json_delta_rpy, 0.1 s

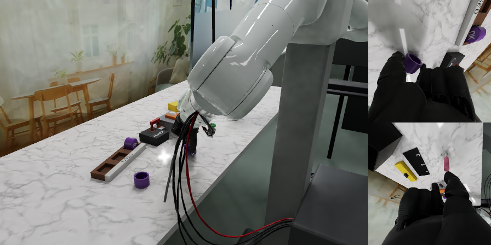R 295 -265 195, -12 38 -92, -93 -37 -3, 32, tips 2 -116 201, 1 -160 200, -9 -122 125, 3 -126 100, 12 -121 79. L 313 166 30, 3 4 -100, 80 -60 0, 56, tips -36 105 222, -29 171 205, -22 125 120, -8 126 111, 4 126 102. Camera -162 904 496, 50 -77 -39, -84 -54 -1

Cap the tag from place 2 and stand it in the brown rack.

{"right": {"grip": 0.35}, "left": {"position": {"x": -1.1, "y": -1.1, "z": 0.1}, "rotation": {"roll": 7.2, "pitch": -5.5, "yaw": -0.5}, "grip": 0.62}}
